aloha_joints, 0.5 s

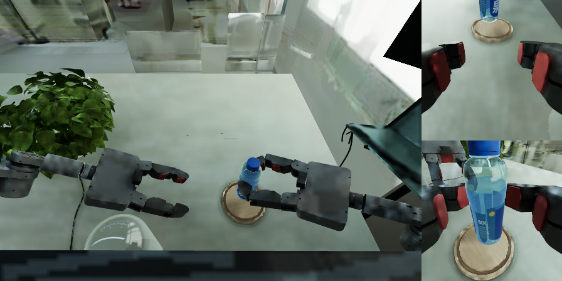R joints 97 -42 46 96 -43 26 -105, 501 -126 164, 46 85 -27, 88 -47 1, 41. L joints -6 39 57 -99 -15 -34 -45, 461 97 90, 3 -85 -53, -100 -4 0, 106. Torso joints 556. Base. Head 0 49. Camera 136 -1 747, 66 0 -75, 0 -100 0
[-0.096, 0.677, 0.993, -1.730, -0.268, -0.602, -0.780, 1.00, 1.698, -0.741, 0.800, 1.677, -0.755, 0.446, -1.832, 0.39, 0.556, 0.000, 0.000, 0.000, 0.000, 0.849]

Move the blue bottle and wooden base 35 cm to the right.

[-0.147, 0.582, 1.057, -1.680, -0.205, -0.748, -0.785, 1.00, 1.603, -0.745, 0.861, 1.659, -0.736, 0.520, -1.921, 0.29, 0.556, 0.000, 0.000, 0.000, -0.001, 0.848]
